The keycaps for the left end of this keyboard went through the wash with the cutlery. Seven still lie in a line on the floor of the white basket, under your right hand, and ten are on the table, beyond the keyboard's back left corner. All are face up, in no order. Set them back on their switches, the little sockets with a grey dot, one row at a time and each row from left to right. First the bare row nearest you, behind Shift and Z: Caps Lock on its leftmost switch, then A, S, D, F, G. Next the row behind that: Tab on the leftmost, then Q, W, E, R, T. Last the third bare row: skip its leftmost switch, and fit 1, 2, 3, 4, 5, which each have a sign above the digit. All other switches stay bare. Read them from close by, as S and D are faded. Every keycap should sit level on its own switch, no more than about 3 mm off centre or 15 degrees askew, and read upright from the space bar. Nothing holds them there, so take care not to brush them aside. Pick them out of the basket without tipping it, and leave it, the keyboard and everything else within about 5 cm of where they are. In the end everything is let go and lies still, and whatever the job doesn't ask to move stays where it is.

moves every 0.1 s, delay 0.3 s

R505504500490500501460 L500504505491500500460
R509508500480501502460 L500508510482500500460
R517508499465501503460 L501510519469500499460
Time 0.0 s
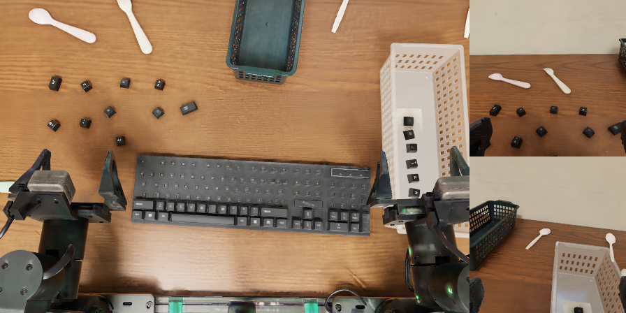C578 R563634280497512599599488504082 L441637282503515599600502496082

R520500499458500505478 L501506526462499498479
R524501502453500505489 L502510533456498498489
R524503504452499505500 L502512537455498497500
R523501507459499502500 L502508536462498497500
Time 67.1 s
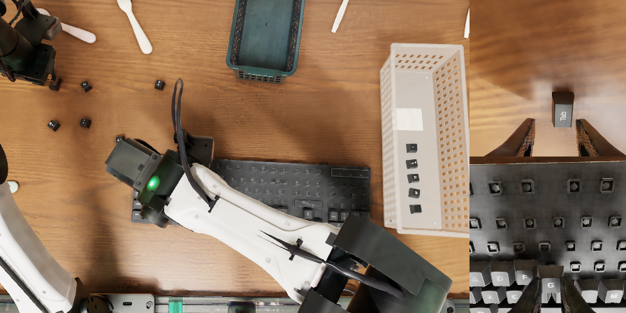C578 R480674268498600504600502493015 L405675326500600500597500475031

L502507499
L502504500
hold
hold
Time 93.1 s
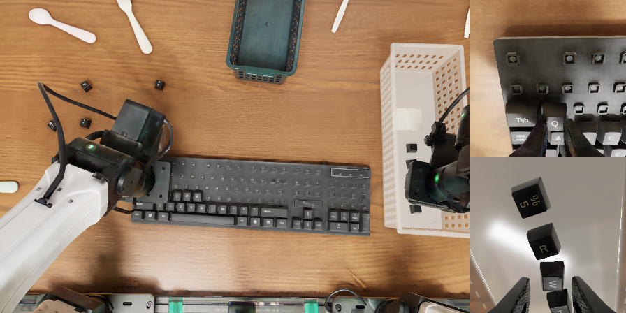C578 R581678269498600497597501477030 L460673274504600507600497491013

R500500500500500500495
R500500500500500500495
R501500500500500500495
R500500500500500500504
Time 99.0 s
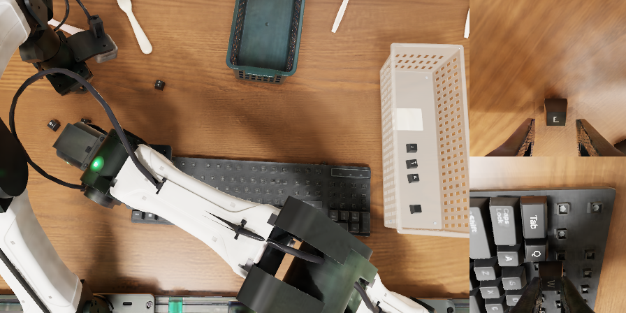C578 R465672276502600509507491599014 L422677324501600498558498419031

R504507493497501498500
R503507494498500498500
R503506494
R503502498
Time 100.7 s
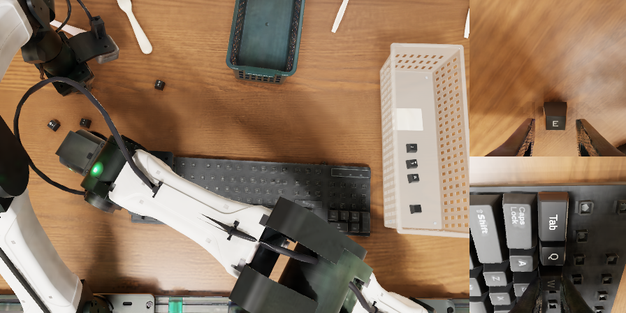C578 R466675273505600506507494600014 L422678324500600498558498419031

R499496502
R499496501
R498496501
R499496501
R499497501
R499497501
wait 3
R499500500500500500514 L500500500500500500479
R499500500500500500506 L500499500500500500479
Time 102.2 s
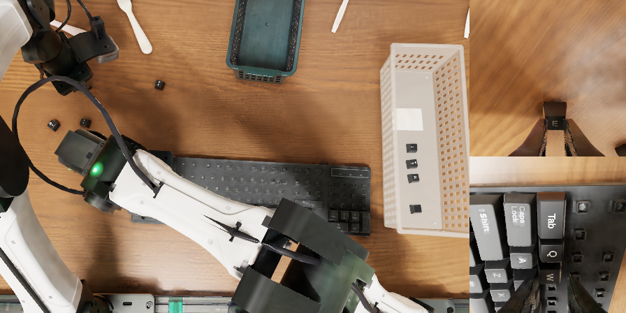C578 R466674273504600506507493600020 L422678324500600498558498419014

L500500500500500500505
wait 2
R497491502501500503500
R495481502502500505500
R507467502502505505500 L500490503503500500500
R519456503501510504500 L499480506505500501500
R547461504500518503500 L510470496505496500500
R570475506499526501500 L521459487505491500500
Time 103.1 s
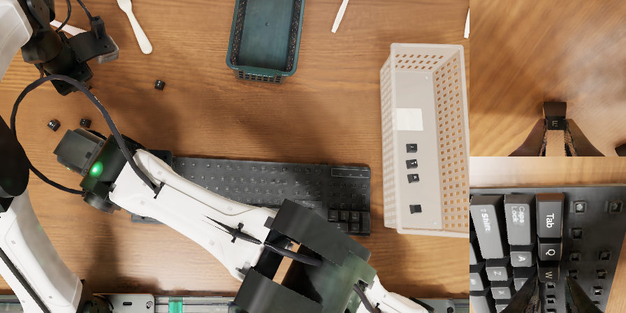C578 R465670274502600508507492599020 L422678324500600498558498419014

R585488505497530500500 L541459468506483499500
R585493505497532501500 L554467454505475498500
R584495502497532501500 L562478444503469497500
R583495501497532502500 L563485443503465496500
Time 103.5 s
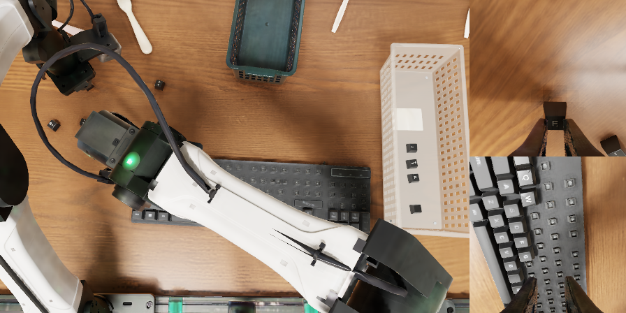C578 R484656275501600509528491596020 L428671321500600500561500421014

R582495501497532502500 L562487442503462496500
R582496501497531502500 L561487443503461496500
R582497499496531502500 L556490446503460495500
R582497497496530501500 L550493449502459495500
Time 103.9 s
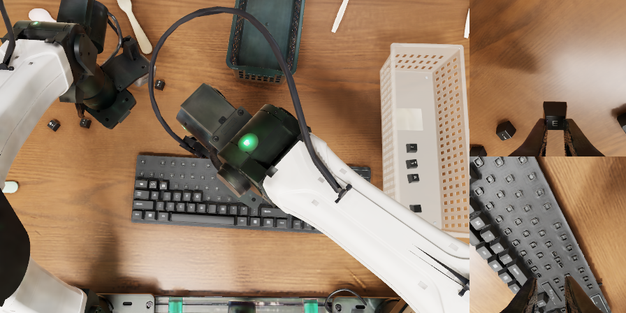C578 R513651277501600509559492580020 L450667301500600502578501438014

R582499496495529501500 L535501455502461495500
R581500496496528502500 L524508461502464496500
R580504496495526502500 L509510471501471497500
R579506495495525502500 L501509479500477497500
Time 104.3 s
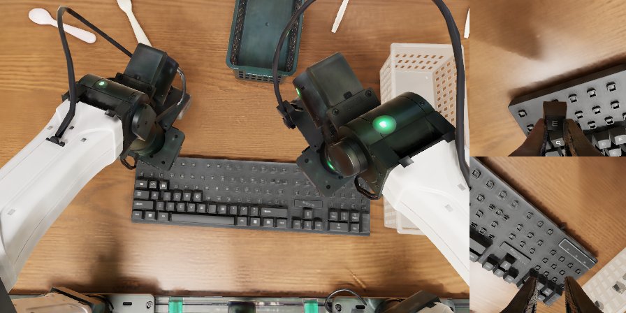C578 R545646280502600509587494549020 L469666283503600505595499468014

R574519495495520503500 L497504489501484498500
R571529495496517503500 L498499494501490498500
R545551494495510503500 L499497496502495499500
R521569492494505504500 L499497497502497499500
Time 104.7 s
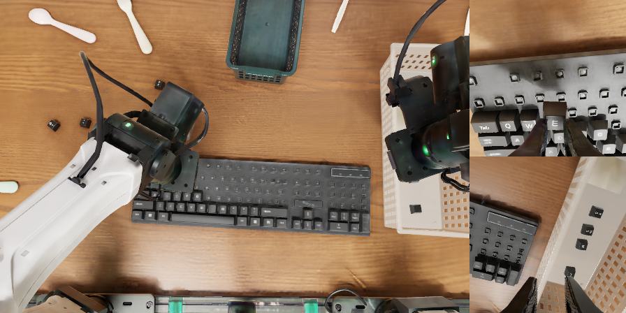C578 R570645280504600508598494521020 L471669277503600505599498486014

R502571488492501505500 L499497497502498499500
R497563486492500505500 L498497497
R496547487493500504500 L498497498
R495536487494500503500 L499499499
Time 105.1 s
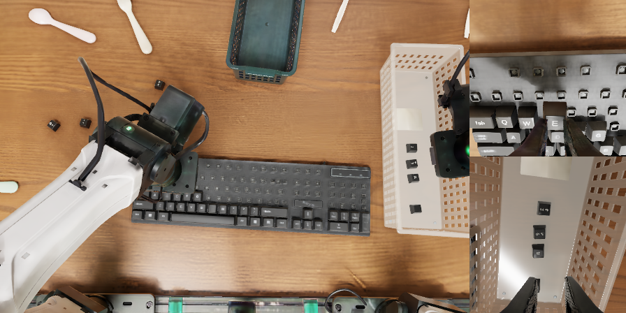C578 R583660281505599510599494510020 L471669277503600506599498489014

R496525487494500503500
R496518488495500503500
R496516489495500503500
R496515489495500503500
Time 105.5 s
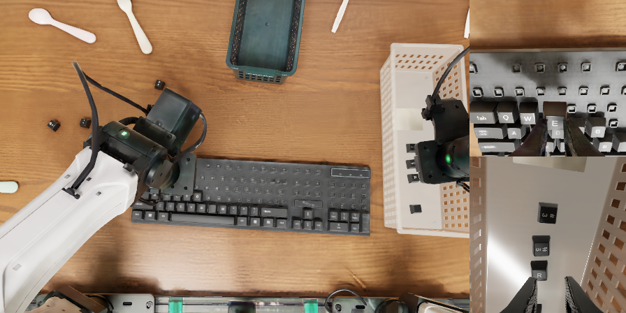C578 R583669281504600508599495510020 L471668276504600507600497491014

R496515489495500503500
R496515489495500503500
R497512491496500502500
R499506495
R500502498
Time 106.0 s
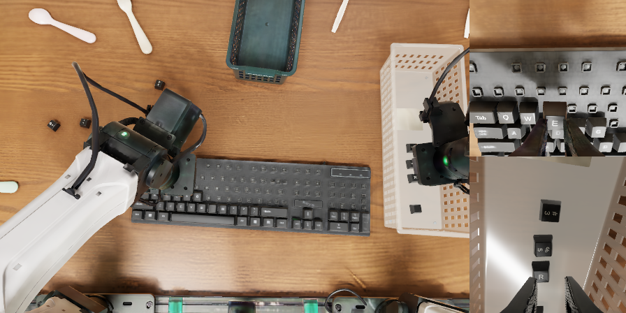C578 R582672279503600506599497511020 L471668276504600507600497491014

hold
hold
hold
R500504499498500501511 L499502498
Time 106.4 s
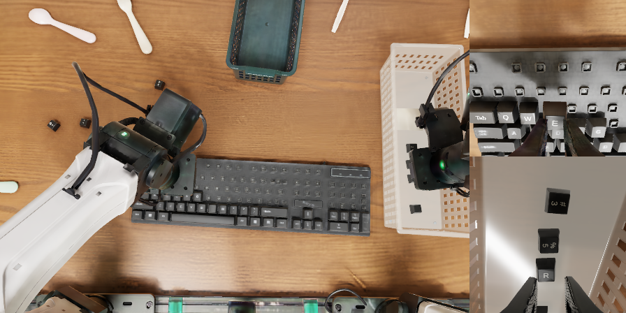C578 R582673278502600504599498511020 L471668276504600507600497491014

R499506497497500501511 L499505496
R499510496496500501506 L499508493
R499511496495500501500 L499510491
R499510496495500501500 L499509491
R499508497496500501500 L499507493
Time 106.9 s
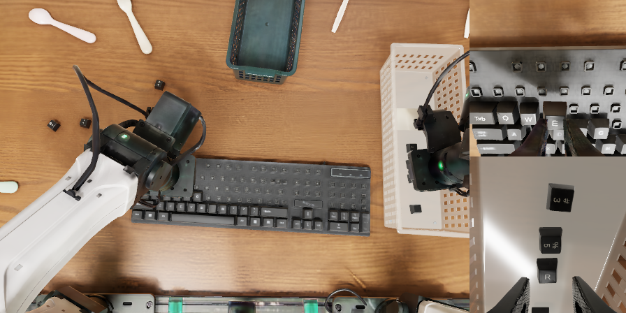C578 R582675277500600501599499511030 L470670275504600507599497490014

R500503499 L500503497
hold
R501499502
R501498502
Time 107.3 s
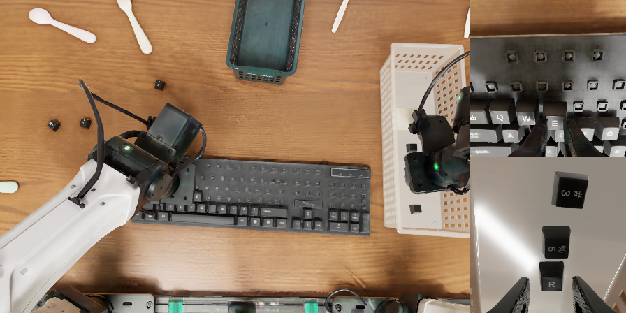C578 R581678275499600496599502510030 L470673273503600507599497490014

R500498502
R500498502
R500498502
R500498502
R501498502
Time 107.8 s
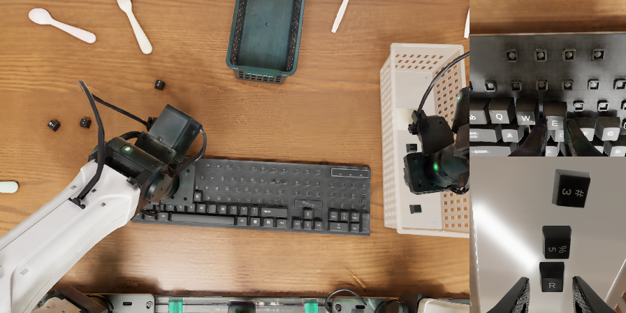C578 R581678275499600496599502510030 L470673273503600507600497490014

R501498502
R501498503
R501499503
R501498503
R501499502
R500499502
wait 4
R500500500500500500478 L500500500500500500514
R500500500500500500478 L500500500500500500505
R500500500500500500490
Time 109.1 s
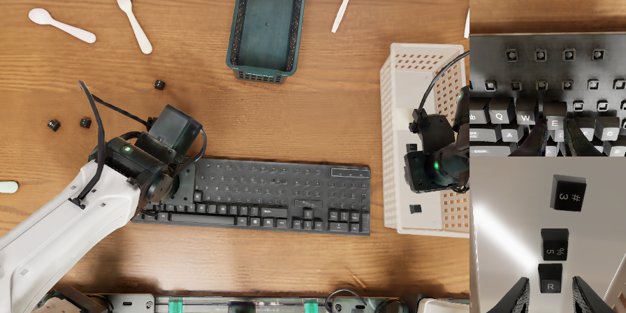C578 R581678276499600496599501510030 L470673273503600507600497491014

R500500500500500500495
R500500500500500500495
R500500500500500500495
R500500500500500500504
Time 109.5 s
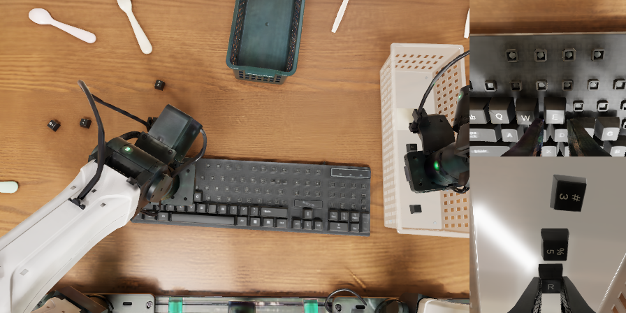C578 R581678276499600496599501510014 L470673273503600507600497491019

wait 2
R501490505504500499500 L502490503504500497500
R503480510509500498500 L504480507508500495500
R503462510509501498500 L493474514506501496500
R502447507507501499500 L481474517502502499500
R494433506505503500500 L462483529499504502500
R487426507505504500500 L451489541499507501500
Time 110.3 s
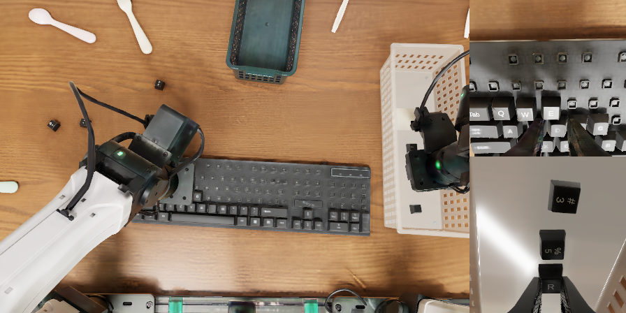C578 R582671277500600500599500511014 L469667275507599513599495491019

R461441509506505501500 L443497545497510502500
R438461509506506501500 L442504542495513502500
R421485503503508502500 L443505541495515502500
R419497501501511503500 L443505543495516501500
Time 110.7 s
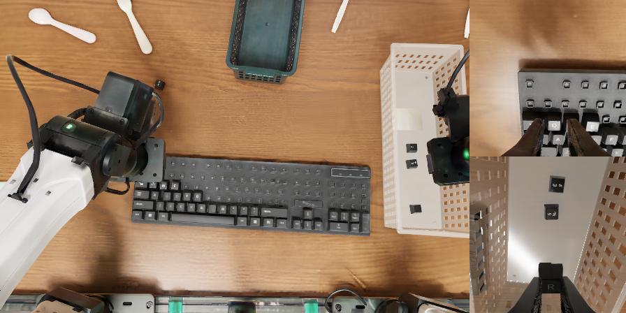C578 R578651279500600503600499509014 L454663286503599514600498493019

R420504500501514502500 L446507540495515501500
R421510501500515502500 L449510537496515500500
R421516502500515501500 L460516526496513500500
R422517502500515501500 L468523517496511500500
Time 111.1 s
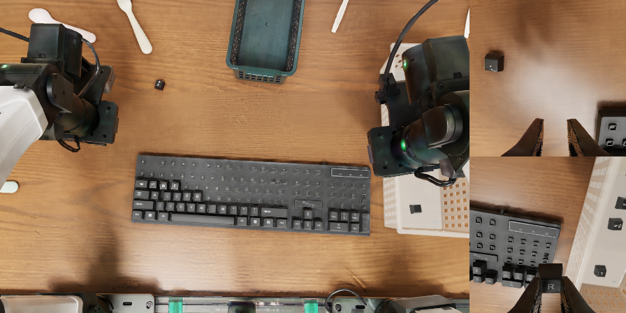C578 R550648280498600504599502511014 L434665301500600509599502486019

R423516502501515501500 L482523506496509500500
R423516504501514501500 L490521502497507499500
R423517504501514500500 L494512502499505499500
R422518504502513500500 L495510499498503499500
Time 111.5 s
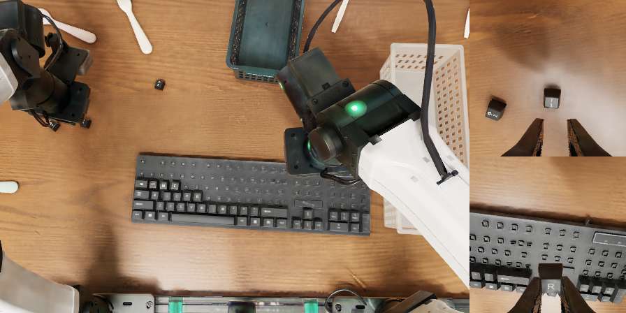C578 R521654281495600504600504505014 L424670307499600505597502476019

R427519501502512500500 L496510497497501499500
R433519500502511501500 L496510497497500498500
R449520495502510501500 L496510497497500498500
R461522491502509500500 L496510497497500498500
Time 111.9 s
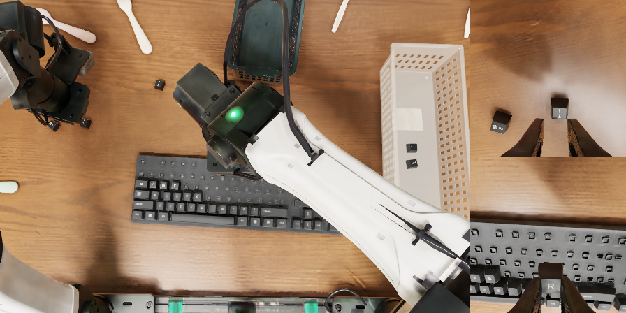C578 R494660282494600504600506498014 L424671308499600507596503473019

R477519489502508499500 L497508498
R486515491502506499500 L499504500
R495509496502505498500
R500507498502503498500
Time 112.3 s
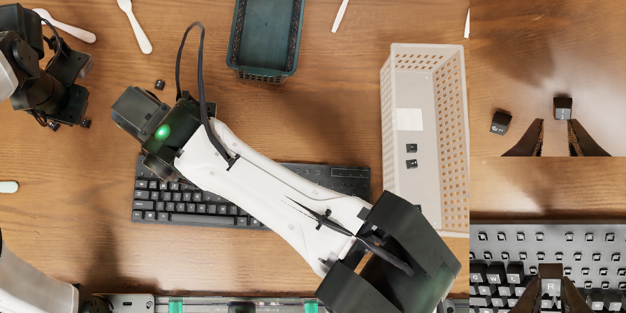C578 R479666279493600504599508491014 L422673307499600504596502473019

R502507499502502497500 L501499502
R502507499502501497500 L501499502
R502507499502500497500 L501499502
R502507498501500497500 L501499502
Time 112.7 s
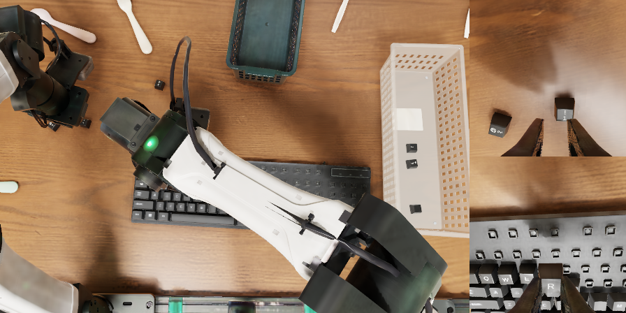C578 R477667278492600505599509488014 L422673307500600503596501472019

R502507498 L501499502
R503506499 L500499502
R503503499
R502502499
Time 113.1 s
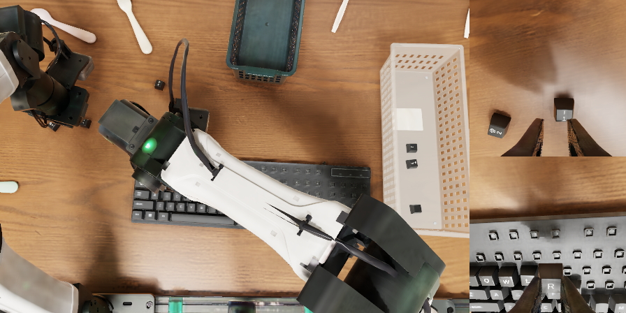C578 R477668278493600506599507488014 L422673307500600504596501472019

R502502499
R502502498
R501502498
R500501499
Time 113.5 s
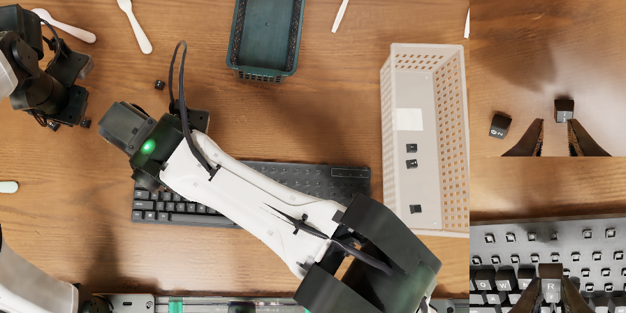C578 R477668278494600507599507487014 L422673307500600504596501473019

hold
hold
R499503498499499499500
R498506497499497498500
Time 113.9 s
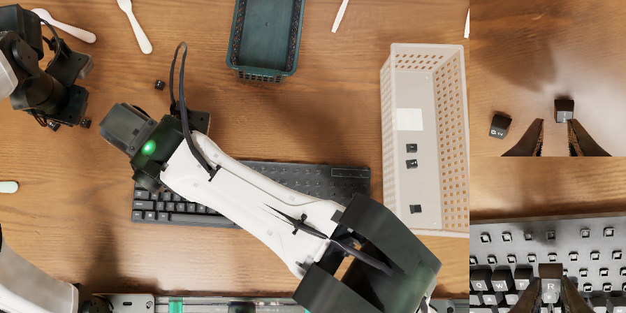C578 R477669278495600506599506487014 L422673307500600504596501473019

R496510493498496497500
R495511491498495497500
R493508490499495499500
R492504491500496500500
R493501493
R496501494
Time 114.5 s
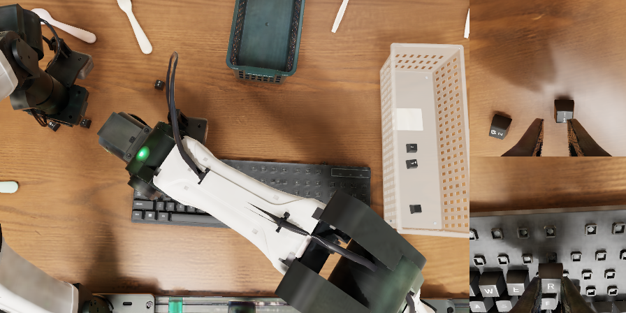C578 R476673274498600503600502491014 L422673307500600504596501473019

R498501497
hold
hold
hold
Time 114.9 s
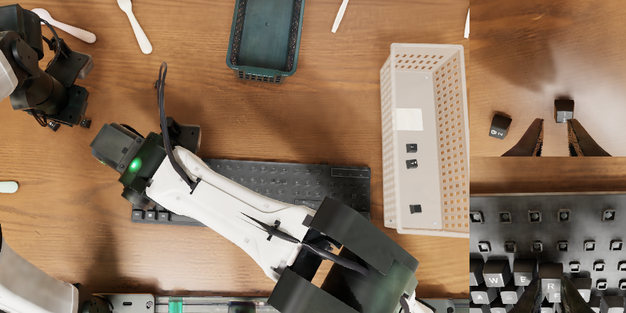C578 R475673272498600504600503493014 L422673307500600504596501473019

R500501500500500500514
R500500500500500500505
hold
hold
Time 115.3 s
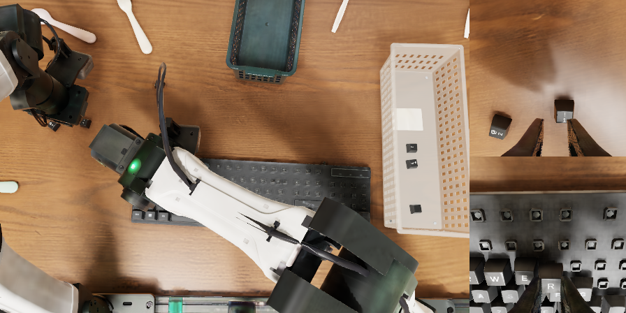C578 R475673272498600504600503493019 L422673307500600504596501473019

hold
hold
hold
hold
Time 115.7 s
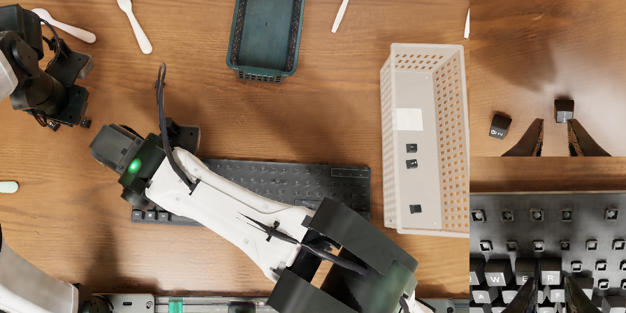C578 R475673273497600504600503493020 L422673307500600504596501473019

hold
R498491501501500502500
R496481503503500504500
R508466502503500504500
R519452501503500503500
R544447501503499504500
R563451503504498505500
R581462504503497503500
R584469504503496502500
R583473501503494501500
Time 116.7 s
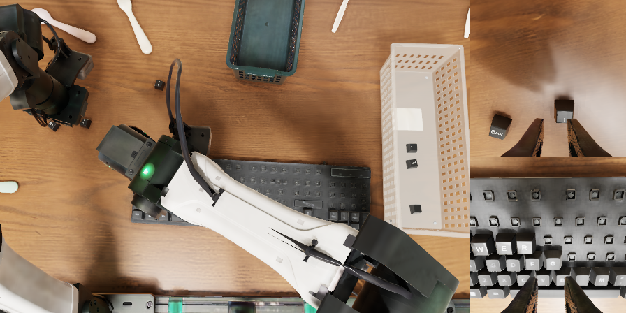C578 R487663270498600504600503493020 L422673307500600504596501473019

R582474499503493501500
R583475498502493501500
R583477498502492501500
R582479497502491501500
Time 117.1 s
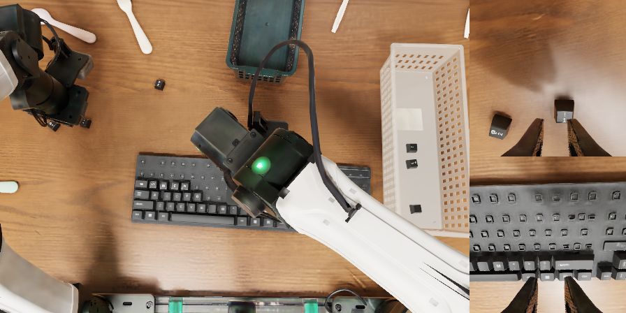C578 R516656269499600505600502492020 L422673307500600504596501473019

R581481496502489501500
R581485495503488501500
R581489494503487500500
R578501493502485500500
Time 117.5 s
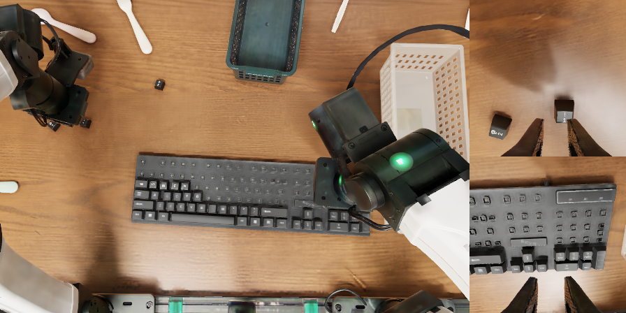C578 R546650268501600505600499490020 L422673307500600504596501473019

R575511493501484500500
R549533494501483500500
R525551498502483500500
R505554495500486501500
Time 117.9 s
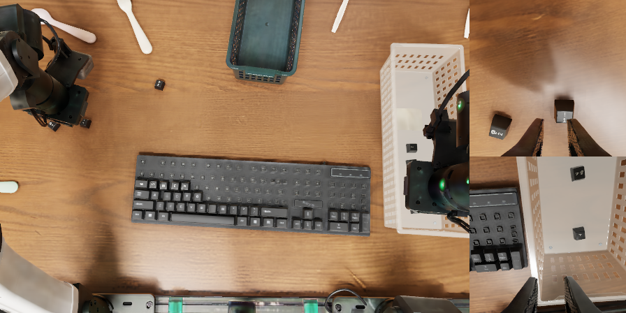C578 R578652265504600505600497491020 L422673307500600504596501473019

R499546494499491502500
R498530498500495502500
R499519499501497502500
R499508501
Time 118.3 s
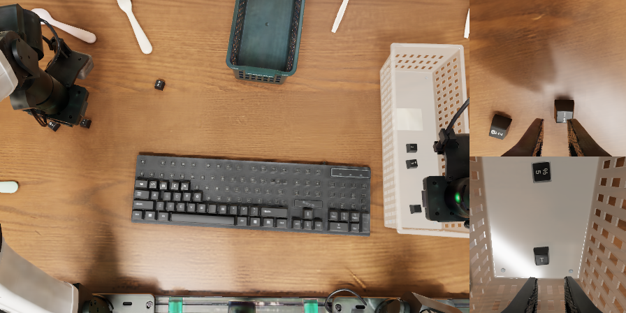C578 R582668265504600505600496503020 L422673307500600504596501473019

R499502501
R500499502
R500498503
R500498503
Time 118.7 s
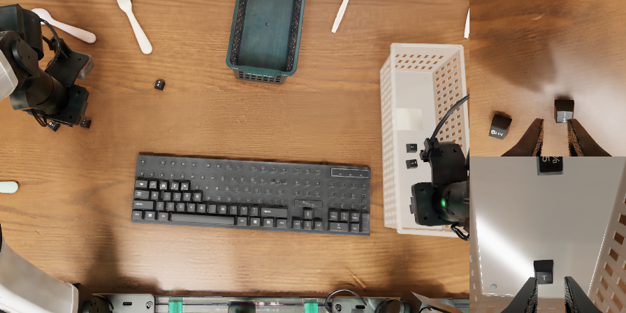C578 R582674264504600504600496505020 L422673307500600504596501473019

R500498503
R500498502
R499498502
R499498502
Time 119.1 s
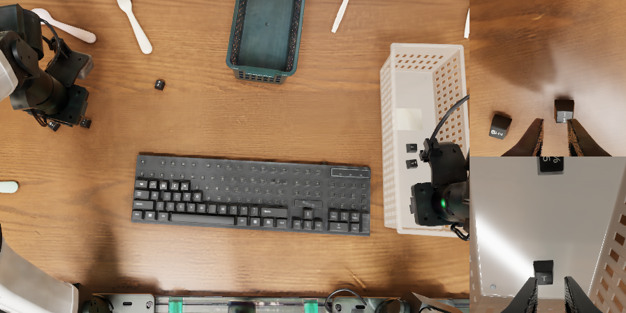C578 R582674264503600505600496505020 L422673307500600504596501473019

R500498502
R500498501
R501498501
hold
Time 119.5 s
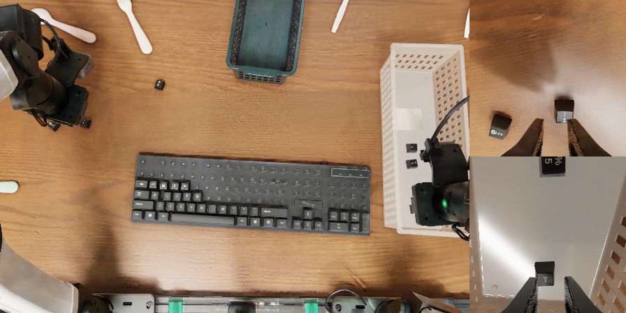C578 R582674264502600505600498506020 L422673307500600504596501473019

hold
hold
R500502498498500500511
R499506497496500501511
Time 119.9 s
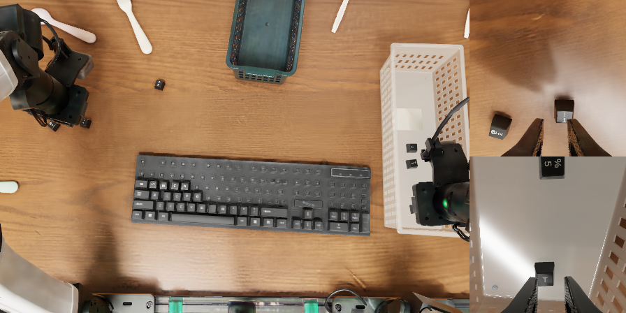C578 R582673264502600506600498506020 L422673307500600504596501473019

R499510494494500502506
R498514492491500502500
R498513493492500502500
R499511494493500502500
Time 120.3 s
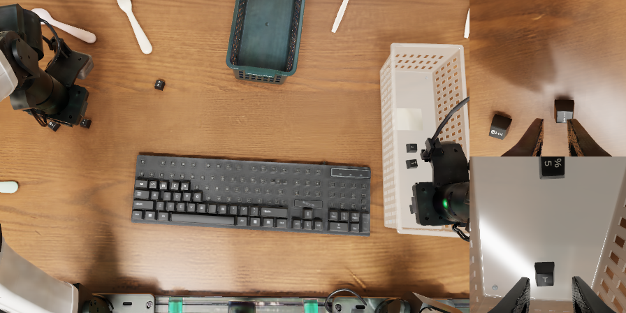C578 R582674264501600505600498506030 L422673307500600504596501473019

R500507497496500501500
R500504499
R500502500
R500502500
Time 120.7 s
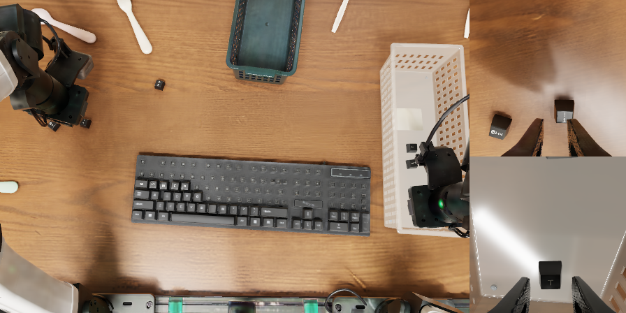C578 R581677262499600498600501506030 L422673307500600504596501473019

R500502500
R500502500
hold
hold
hold
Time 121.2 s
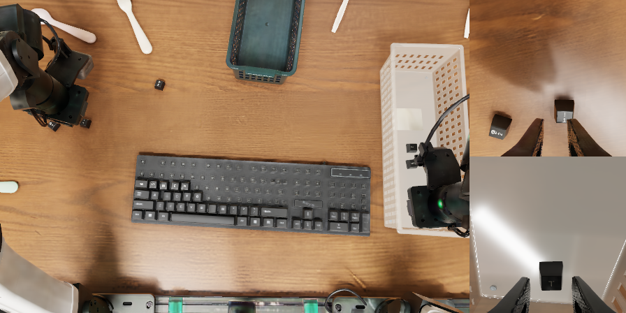C578 R581678261499600497600502506030 L422673307500600504596501473019

R501499502
R501499502
R501499502
R501499502
